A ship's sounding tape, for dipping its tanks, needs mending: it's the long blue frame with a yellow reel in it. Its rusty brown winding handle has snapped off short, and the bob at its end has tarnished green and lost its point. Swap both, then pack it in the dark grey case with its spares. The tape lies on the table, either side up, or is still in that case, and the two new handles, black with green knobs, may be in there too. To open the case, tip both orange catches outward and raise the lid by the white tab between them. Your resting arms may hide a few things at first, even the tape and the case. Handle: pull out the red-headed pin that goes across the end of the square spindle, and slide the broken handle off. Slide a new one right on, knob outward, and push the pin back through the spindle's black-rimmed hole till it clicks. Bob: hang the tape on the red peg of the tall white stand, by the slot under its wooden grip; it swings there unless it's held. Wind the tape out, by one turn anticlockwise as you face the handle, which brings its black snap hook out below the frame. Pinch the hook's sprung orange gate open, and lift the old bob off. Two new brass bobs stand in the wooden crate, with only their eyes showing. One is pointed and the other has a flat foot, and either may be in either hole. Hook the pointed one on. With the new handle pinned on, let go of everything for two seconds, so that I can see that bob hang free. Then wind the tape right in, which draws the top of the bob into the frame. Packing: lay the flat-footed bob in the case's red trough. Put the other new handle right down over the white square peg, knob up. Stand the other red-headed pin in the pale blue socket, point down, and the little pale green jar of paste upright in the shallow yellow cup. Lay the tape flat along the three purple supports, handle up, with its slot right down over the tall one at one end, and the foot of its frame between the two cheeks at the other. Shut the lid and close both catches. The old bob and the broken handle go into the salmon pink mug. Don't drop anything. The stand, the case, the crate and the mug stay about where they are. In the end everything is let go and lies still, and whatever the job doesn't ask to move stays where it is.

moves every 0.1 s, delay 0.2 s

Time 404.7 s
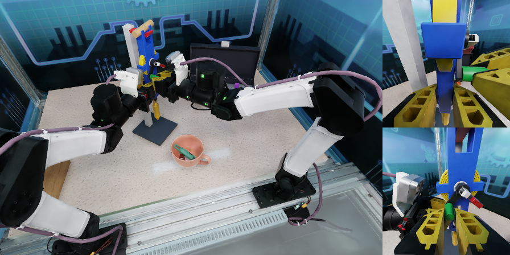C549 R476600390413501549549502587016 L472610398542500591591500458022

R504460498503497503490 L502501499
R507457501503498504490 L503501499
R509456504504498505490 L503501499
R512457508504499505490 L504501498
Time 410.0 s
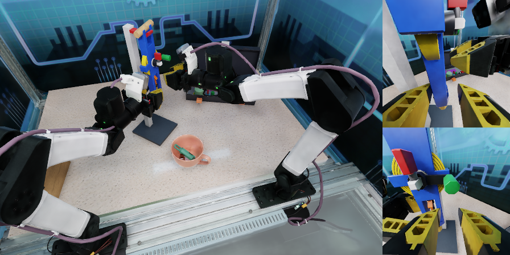C549 R484607405412514545546507589034 L476614395550503587587502450044

R500449499514500515500 L488487507503492496500
R500450499514500515500 L489487506503493497500
R500450499514500515500 L491487505503494498500
R500450499514500515500 L493488504503496498500
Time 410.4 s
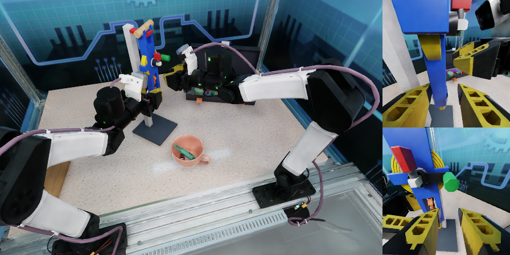C549 R484607405412515544546507589034 L475614396547503588588501453044

R501453499513500514500 L496488503504497499500
R501457499512500513500 L498489502504499499500
R501462499510500511500 L498492501
R501470500508500509500 L499495500
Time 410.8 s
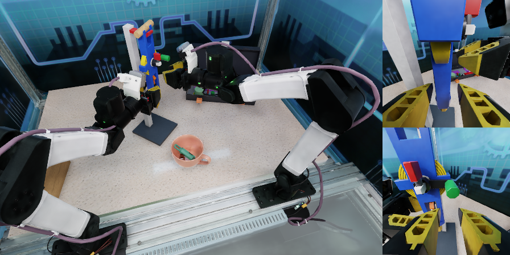C549 R484603405411508545545505589034 L473612397543501590590500457044

R500478500506500507500 L499498500
R500484501505500505500
R500489501503500503500
R500494501
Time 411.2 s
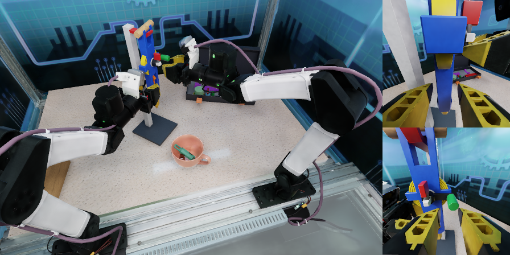C549 R484597404411500545545503589034 L473611397543499590590500457044

R500498501
L502499499
R500503500
R500503500
